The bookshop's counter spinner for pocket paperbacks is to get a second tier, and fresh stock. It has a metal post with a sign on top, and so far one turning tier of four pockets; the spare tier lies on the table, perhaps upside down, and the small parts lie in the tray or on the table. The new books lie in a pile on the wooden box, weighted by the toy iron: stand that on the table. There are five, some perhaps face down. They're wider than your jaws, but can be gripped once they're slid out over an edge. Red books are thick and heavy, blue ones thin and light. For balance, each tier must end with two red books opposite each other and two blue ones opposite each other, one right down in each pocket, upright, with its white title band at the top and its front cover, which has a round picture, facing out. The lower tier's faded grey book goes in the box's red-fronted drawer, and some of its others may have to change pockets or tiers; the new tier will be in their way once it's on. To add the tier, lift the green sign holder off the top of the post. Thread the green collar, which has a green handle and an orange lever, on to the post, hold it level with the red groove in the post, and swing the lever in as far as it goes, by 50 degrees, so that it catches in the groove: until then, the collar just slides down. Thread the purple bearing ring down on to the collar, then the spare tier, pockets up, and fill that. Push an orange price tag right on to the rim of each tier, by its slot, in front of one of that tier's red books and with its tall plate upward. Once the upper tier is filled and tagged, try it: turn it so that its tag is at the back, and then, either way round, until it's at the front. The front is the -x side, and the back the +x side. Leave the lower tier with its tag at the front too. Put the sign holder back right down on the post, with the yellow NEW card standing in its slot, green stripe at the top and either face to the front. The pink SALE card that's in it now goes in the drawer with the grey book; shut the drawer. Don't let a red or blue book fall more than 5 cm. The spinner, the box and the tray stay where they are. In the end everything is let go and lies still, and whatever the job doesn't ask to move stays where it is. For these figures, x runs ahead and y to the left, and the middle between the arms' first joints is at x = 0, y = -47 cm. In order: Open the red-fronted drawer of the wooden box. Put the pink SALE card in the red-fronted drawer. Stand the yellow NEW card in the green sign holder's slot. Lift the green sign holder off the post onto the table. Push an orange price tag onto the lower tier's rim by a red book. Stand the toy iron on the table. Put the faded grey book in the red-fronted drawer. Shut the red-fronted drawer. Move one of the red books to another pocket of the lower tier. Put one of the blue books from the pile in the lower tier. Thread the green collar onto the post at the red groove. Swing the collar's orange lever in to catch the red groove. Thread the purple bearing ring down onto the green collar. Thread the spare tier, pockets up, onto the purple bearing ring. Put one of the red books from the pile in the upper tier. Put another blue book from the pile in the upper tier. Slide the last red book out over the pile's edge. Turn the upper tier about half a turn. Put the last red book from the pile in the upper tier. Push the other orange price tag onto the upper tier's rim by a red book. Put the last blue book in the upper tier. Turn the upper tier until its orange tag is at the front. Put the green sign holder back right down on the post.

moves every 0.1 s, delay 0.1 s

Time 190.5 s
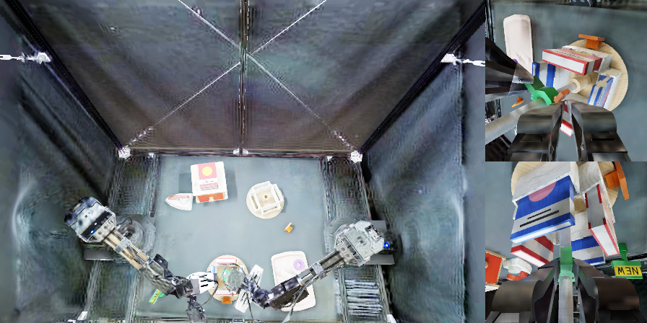C563 R498776267443576530453499412012 L483778268556582510581443514000

L502497494
L502498495
L502498495
L502497496
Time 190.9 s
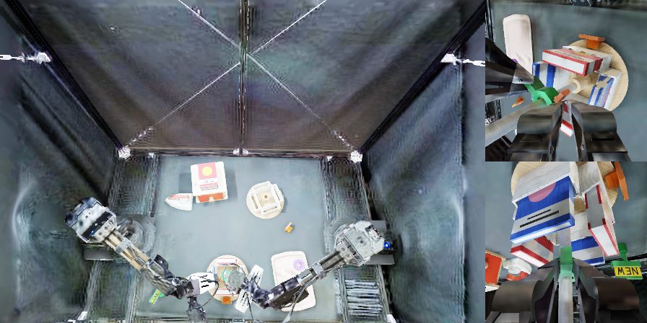C563 R498776267443576530453499412012 L483778268555583511581444514000

L497493500
L492489504
L490476509
L488468514
L490476513
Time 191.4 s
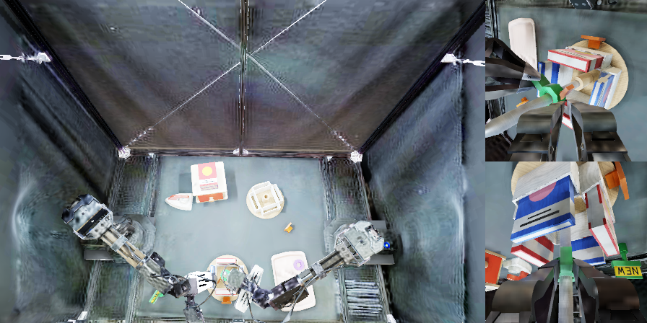C563 R498776267443576530453499412012 L481773268557582509581443512000

R500501500 L498477520495492499500
R500503500 L505475528492487498500
R501502500 L506476529492487497500
R500503500 L511483531492486497500
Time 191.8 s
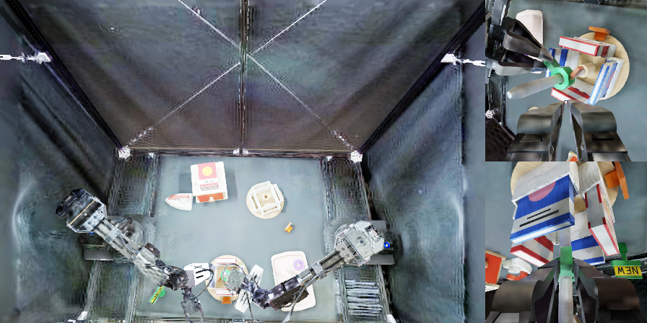C563 R498776267442576530453499412012 L480765275556582509580443520000

R501505500 L515488534491485497500
R501505501 L516491533492486498500
R501507500 L518493535491485497540
R501507500 L520496534490485497540
